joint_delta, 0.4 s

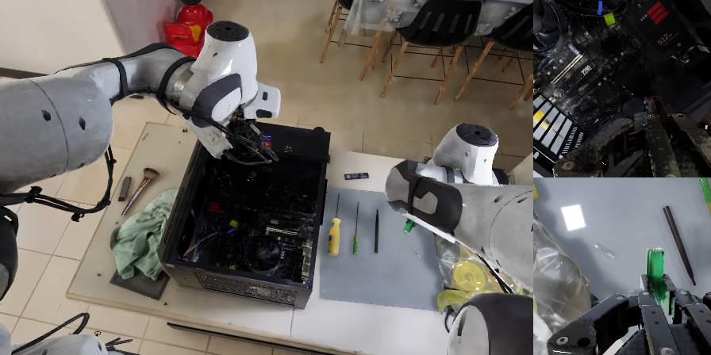R joints 4 5 -9 -136 -2 139 18, 496 -359 140, -2 -2 -100, 41 91 -3, 14. L joints 22 9 -46 -114 6 120 12, 534 88 264, 0 -1 -100, 65 76 0, 9. Camera 56 -62 966, 51 10 -85, 19 -98 0

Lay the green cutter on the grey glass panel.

R491548508485503570384486 L469504488496507505436491
